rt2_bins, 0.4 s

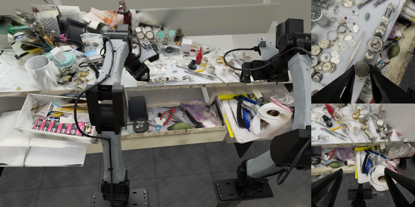R 279 -279 302, 47 0 -88, -3 -100 -2, 96. L 422 106 214, 21 -44 -87, -88 -48 3, 35. Camera -221 122 812, 63 -6 -77, -9 -100 0

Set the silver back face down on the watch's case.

0 141 169 127 181 146 133 32 112 123 138 84 125 143 172
